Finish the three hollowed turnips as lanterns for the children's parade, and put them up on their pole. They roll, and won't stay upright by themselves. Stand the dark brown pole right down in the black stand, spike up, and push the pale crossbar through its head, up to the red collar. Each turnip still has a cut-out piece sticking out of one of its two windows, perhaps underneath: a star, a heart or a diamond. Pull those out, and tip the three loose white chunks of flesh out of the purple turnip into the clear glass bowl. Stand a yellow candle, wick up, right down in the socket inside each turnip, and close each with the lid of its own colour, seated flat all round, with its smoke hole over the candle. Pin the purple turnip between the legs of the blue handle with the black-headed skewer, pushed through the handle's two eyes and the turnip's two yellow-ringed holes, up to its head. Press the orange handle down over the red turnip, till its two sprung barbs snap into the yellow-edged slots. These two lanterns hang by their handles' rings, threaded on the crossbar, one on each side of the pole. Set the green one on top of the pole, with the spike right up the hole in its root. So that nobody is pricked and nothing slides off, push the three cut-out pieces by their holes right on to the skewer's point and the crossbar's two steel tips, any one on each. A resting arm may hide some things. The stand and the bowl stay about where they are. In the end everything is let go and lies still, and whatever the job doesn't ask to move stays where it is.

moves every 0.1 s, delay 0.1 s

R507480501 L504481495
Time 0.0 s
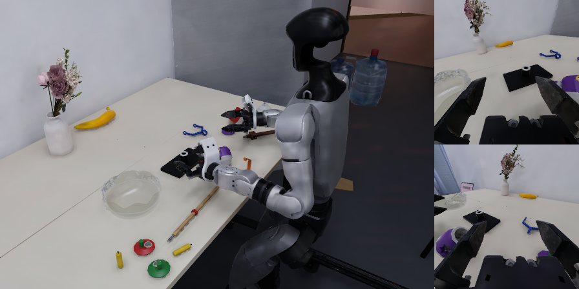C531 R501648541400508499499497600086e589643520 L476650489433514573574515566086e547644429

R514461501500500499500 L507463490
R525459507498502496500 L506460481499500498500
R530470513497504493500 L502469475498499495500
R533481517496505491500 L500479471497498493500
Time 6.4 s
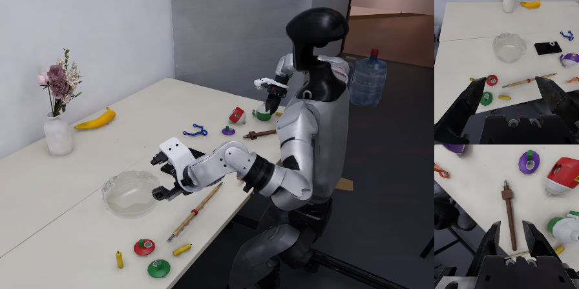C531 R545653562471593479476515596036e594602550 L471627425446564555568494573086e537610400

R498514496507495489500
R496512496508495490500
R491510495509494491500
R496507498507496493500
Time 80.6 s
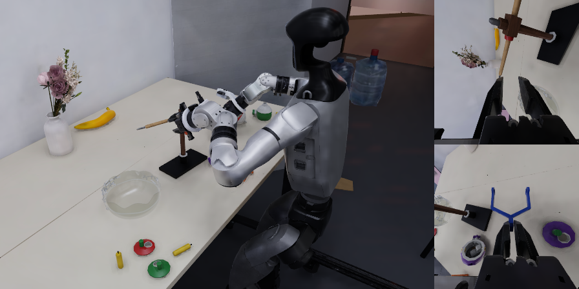C531 R496655546427568492532544584007e574619548 L467624491438550561545586476025e506611420

R509479462481491513494 L526500518511513513500
R510481462481492512494 L528497519513514515500
R510482463481492512494e516518488 L530499519512514515500
R510482464481492512494e513520485 L531499519512514515500
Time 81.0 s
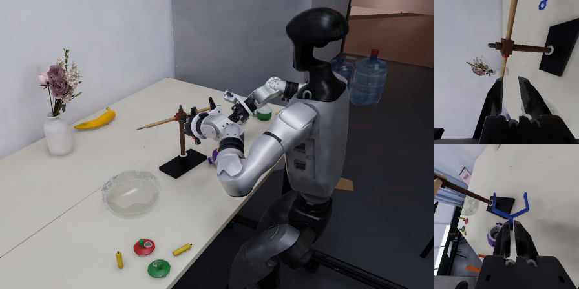C531 R501651533422555471518565574007e581624545 L474626495441533573530594482025e509616418

R511483467481492512494 L531500518512514515495
R512484473483492511494 L532502518512514514495
R511483476482491511494 L531503517511514514500
R512483479481491510494 L531504517511514514500
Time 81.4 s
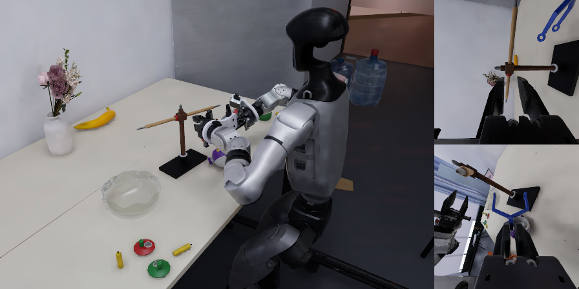C531 R505646521420536453501581559007e585630541 L484625502449511585511599494021e513621417

R512483487481491509494 L532505516510514513500e511517504
R512483494480492508494e500507494 L532506516511514513500e510518506
R511482502482492507494e496505496 L530505514510513512500
R510483507484494506494 L527505512508511511500
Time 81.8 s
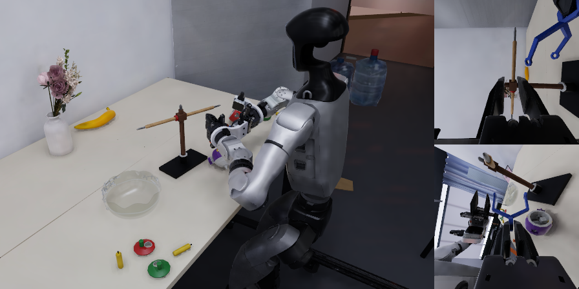C531 R509641516423515438486591539007e586631540 L493626507462491592494600507021e516627419

R509486509487495504494 L524505510506510508500
R505490506491497503494 L517504506504507504500
R503494504495499502494 L514504505503506503500
R502497502 L514502505503505503500
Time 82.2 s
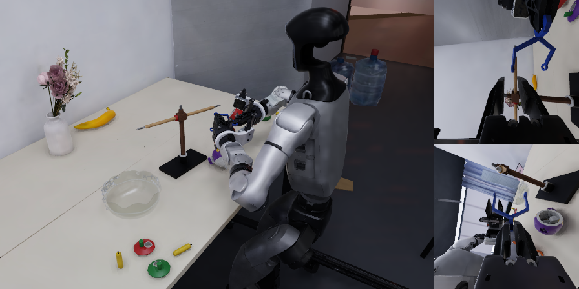C531 R511637518427503432480594526007e584631540 L499627510472481594485598515021e517629421

R501497502 L514502506504505503500
R501498502e498505496 L513502505504505502500
R501498502e498505495 L512503505503505502500
R501497502 L513503505503505502500
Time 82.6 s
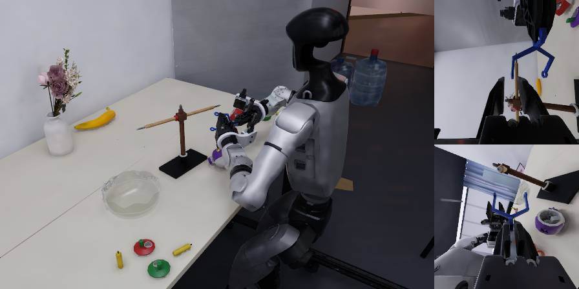C531 R511636518427502432479595525007e584632539 L502627512477476594481596520021e517631422

R501499502 L512502504503505502500
L509502502502504501500
L507502501
R501498501 L506501501
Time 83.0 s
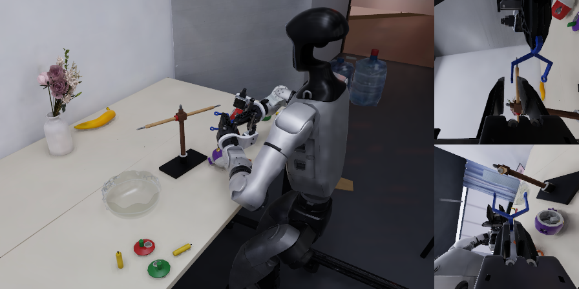C531 R511636518427503432480594526007e583632539 L504627513481472594478595523021e517631424

R501498501 L505501501
R501498500 L505500501
R501498500 L505501501
R501498500 L505500501
R501498500 L505500501
R501498500 L505501501
R501498500 L505501501
R501498500 L505501501
R501498500 L505501500
R501498500 L505500500
R500497500 L505500500
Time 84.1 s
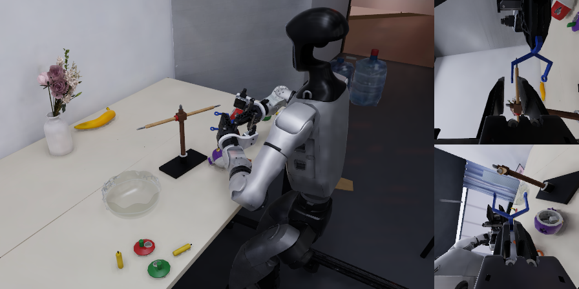C531 R511636519426502432480595525007e584632539 L504628513482472594477595523021e517631424

R500498500 L505500501
L505500501
R500498500 L505500500
L505500500
L505501500
L505500501
L505500500
L505501500
L505500500
L505500501
L505501500
L505501500
L506501500502494496500
L506503500503488495500
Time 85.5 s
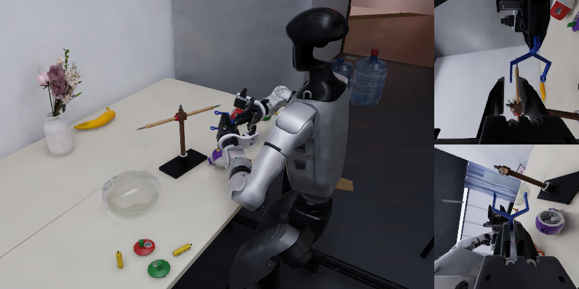C531 R511636519426502432480595524007e584632539 L504628513481472594477595523021e517632424

L505501502504486495500
L503499504503488497500
L502498506502494498500
L502498507
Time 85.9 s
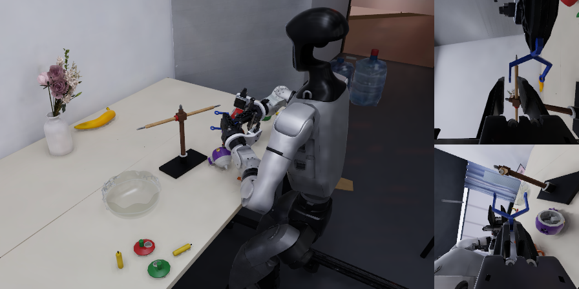C531 R511636519426502432480595524007e584632539 L504628514465469589478594524021e523638427

L502500508
L502499508
L503500507
L504500504
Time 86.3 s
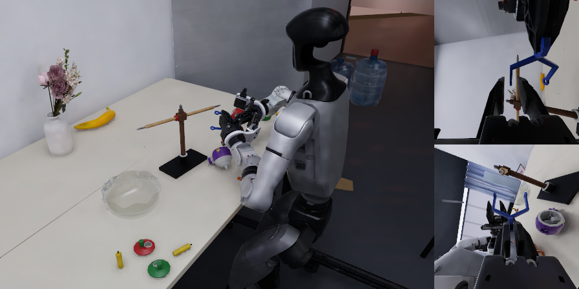C531 R511636519426502432480595524007e584632539 L503627516464469588477594524021e522639430

L504501502
L505501501
L505501501
L505501501
L505501501
L505501501
L505501501
L504501501
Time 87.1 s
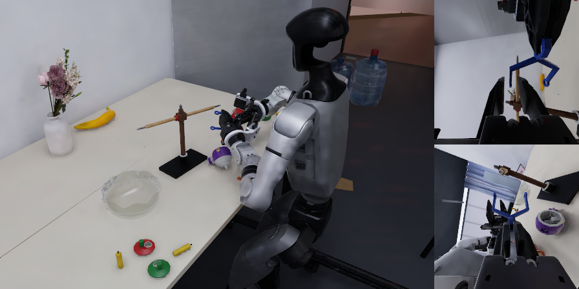C531 R511636519426502432480595524007e584632539 L503627517464469588477594523021e522639430

L503500501
L502499500
L502499500
hold
L501500500500500499479
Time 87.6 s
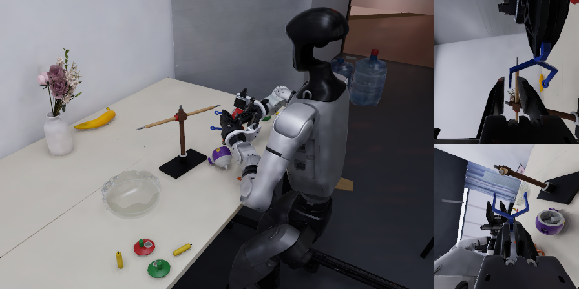C531 R511636519426502432480595524007e584632539 L504627517464470588478595524021e522639430

L501500500500500499479
L501500500500500499492
hold
hold
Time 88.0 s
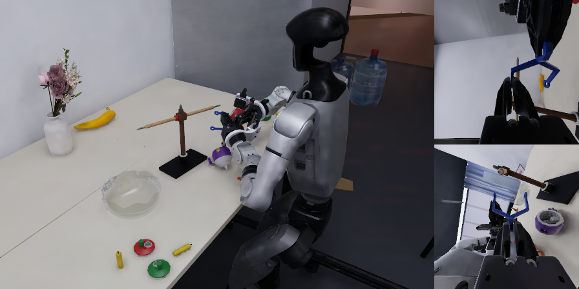C531 R511636519426502432480595525007e584632539 L504627517464469588478595524003e522639430

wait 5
R500499500500500500514
R500499500500500500511
R500500500500500500508
hold
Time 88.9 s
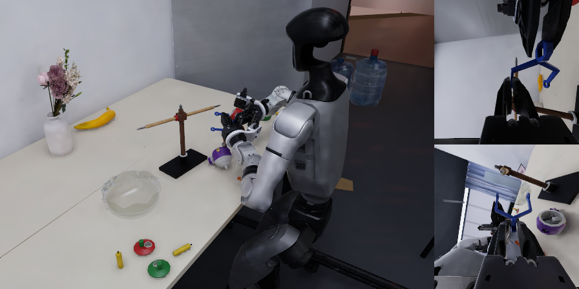C531 R511636519427501432479595524017e584632539 L504627517464471588479595523003e523639430

hold
hold
R511502509502501499500
R522503518
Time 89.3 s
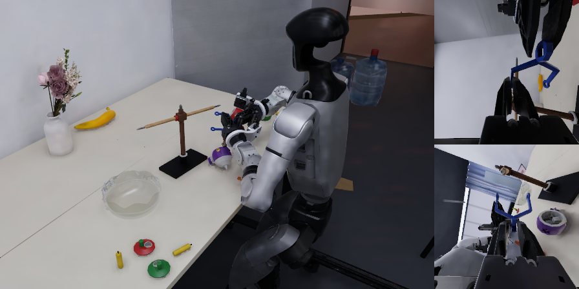C531 R512635519427500432479595523017e585632539 L504627517464470588479595524003e523639430

R532504522505503500500
R535505521507505500500
R533504519508507501500
R532503519508507502500 L495499498501505498498
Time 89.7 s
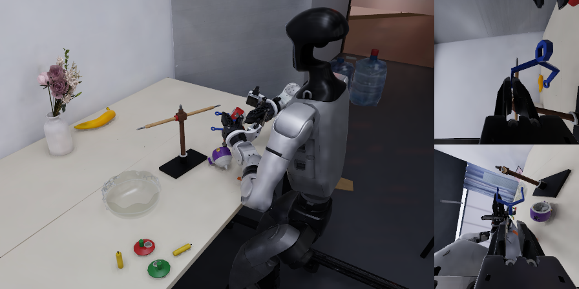C531 R523637525424503435481594527017e594629539 L504627517464470589479595524003e522639430

R533503520509507502500 L490498496500510496498
R533504520509507501500 L489498496500513494498
R519502514507504501500 L488498496501514491498
R507501508504502500500 L485499495502516488498
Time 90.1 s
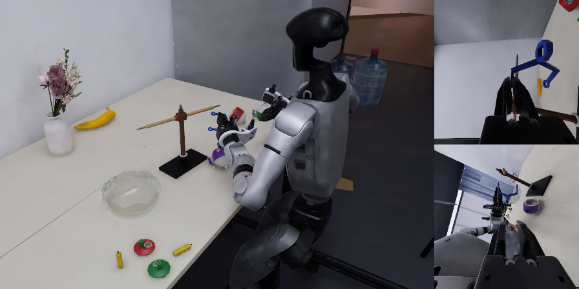C531 R534638531419506441481592535017e605625537 L501627516473472592485596525003e518634427

R501501505503501499500 L484500495502516485498
R502503504502501498500 L484501495502514483498
R502503503 L487502496502511481498
R502504503 L487503497502509480498
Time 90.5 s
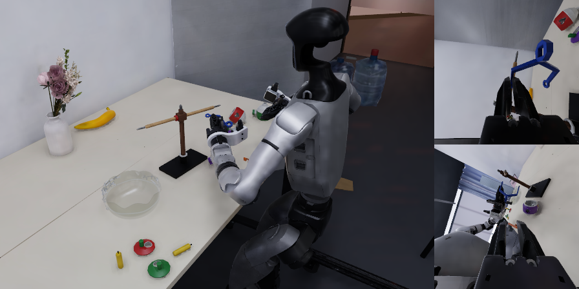C531 R535637532419506442480591537017e606624537 L497628514486475596506596526003e512629426

R501504503 L489504499502506478498
R501504503502501498500 L490505500502504478498
R501504503502501498500 L494506502501502478498
R502505503502501498500 L495506504501501478498
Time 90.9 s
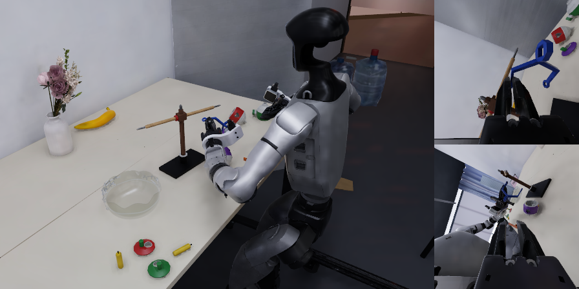C531 R535637532419505442479591537017e605624537 L494630514487477596531591526003e511628427

R502505503502501498500 L497505506501499478498
R502504503502501498500 L498507506500498478498
R501504503501501497500 L499507507500497478498
R501504503501501497500 L500506508500496478498
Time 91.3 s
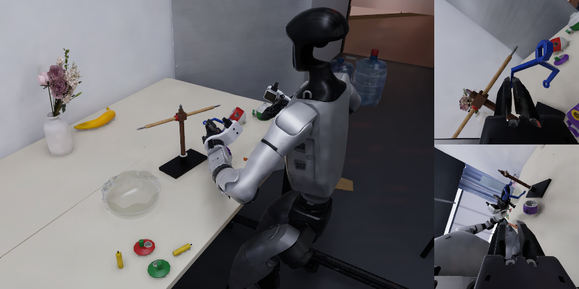C531 R535637532419505442479590537017e605624537 L494633517481480596553580527003e512630429

R502504503501501497500 L501506509500495478498
R502504503 L502506509499495479498
R502504503 L504505510499494479498
R502504503 L504505510499494479497
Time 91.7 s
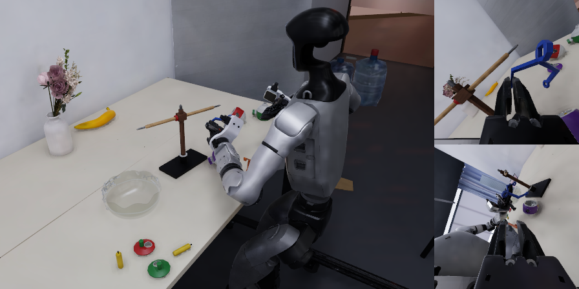C531 R535637532419506441479590537017e605624537 L495635520472487595571564530003e515634431

R502504503 L505505511499493479498
R502504503 L504505510499493479497
R502504503 L504504510499492480497
R501503502 L504504510498492480497
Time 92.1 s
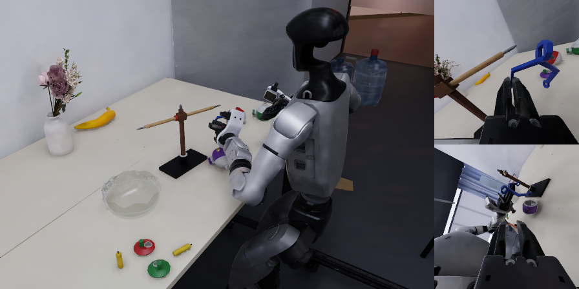C531 R535637532419506442480591538017e606624537 L497637524462496593582545535003e518638435

R500502502 L505504511498492480497
L506504511498492480497e516512522
L506502512499491480497e517511525
L506502511499491481497
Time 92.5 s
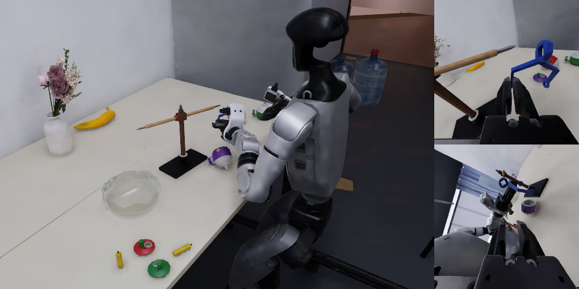C531 R535638533419507442481591538017e606624537 L499638529454508588587524543003e522641442

L505503510498491481497
L505502510498492481497
L504501507499495487497
L500501501499498493497
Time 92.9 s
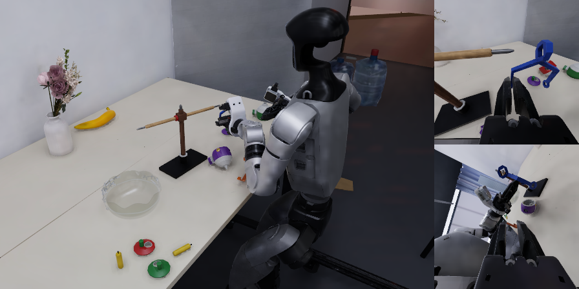C531 R535638533419508442482591538017e606624537 L501639532447520583585505553003e528644451

L497500498
L496499498500500498497
L496497498
L496497498501500498497
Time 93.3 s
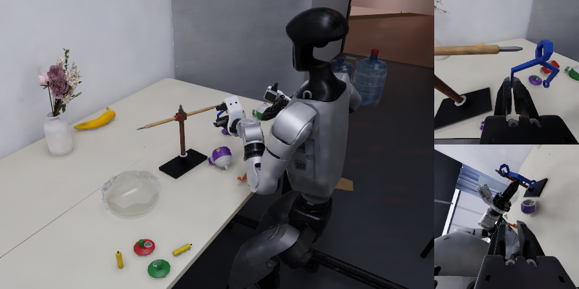C531 R535638533419508442482591538017e606624537 L498640531446524580583502556003e528644452

L498497499
L501497501
L503497502
L504498502
